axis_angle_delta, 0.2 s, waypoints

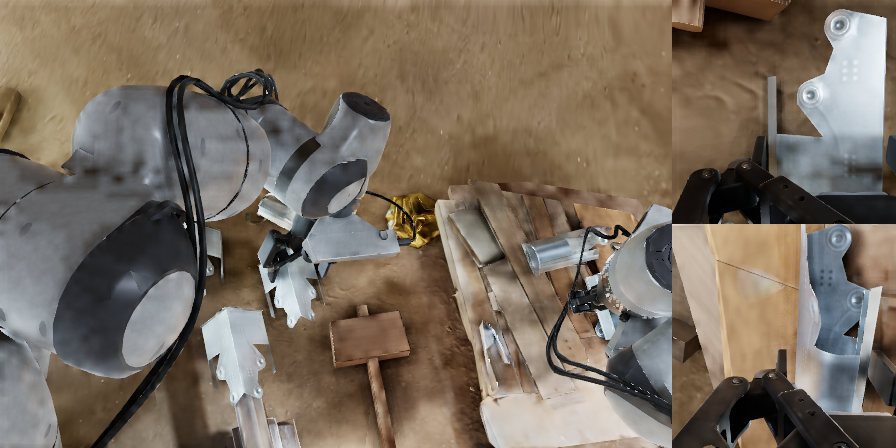R 427 -315 137, 24 -19 -95, -32 91 -26, 61. L 428 149 28, -39 25 -89, -38 83 40, 87. Camera 86 30 975, 43 7 -90, 15 -99 0

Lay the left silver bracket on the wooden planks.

right position: 0.2 4.2 4.5; rotation: 0.52 -0.85 0.08 1.3; gripper: 6.1
left position: 0.4 -1.2 4.2; rotation: -0.14 0.93 0.33 0.6; gripper: 8.8
